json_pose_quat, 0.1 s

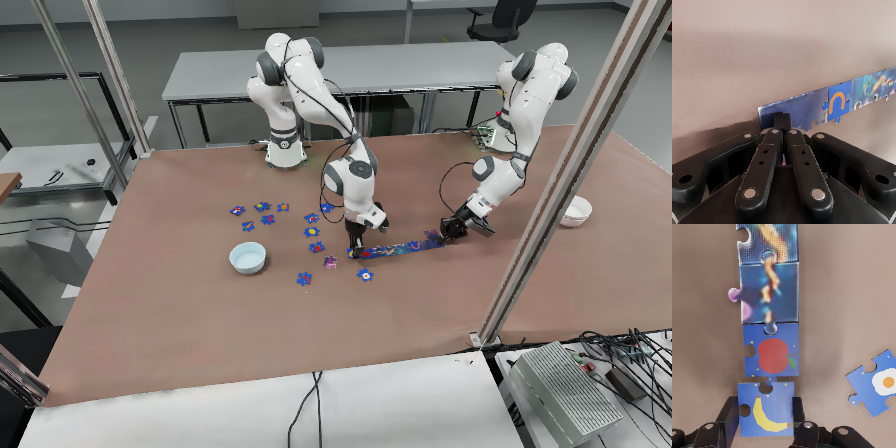R 607 -310 21, -1 -1 -100, 100 7 -1, 44. L 588 7 16, 1 -57 -82, 1 -82 57, 0. Camera 1492 -486 987, -73 9 -68, 12 99 0
{"right": {"position": [0.607, -0.310, 0.021], "rotation": [0.000, 0.682, 0.731, -0.006], "gripper": 0.044}, "left": {"position": [0.588, 0.007, 0.016], "rotation": [0.297, 0.955, 0.008, 0.004], "gripper": 0.000}}

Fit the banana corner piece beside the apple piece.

{"right": {"position": [0.610, -0.309, 0.016], "rotation": [0.001, 0.683, 0.731, -0.002], "gripper": 0.004}, "left": {"position": [0.588, 0.006, 0.011], "rotation": [0.297, 0.955, 0.008, 0.002]}}
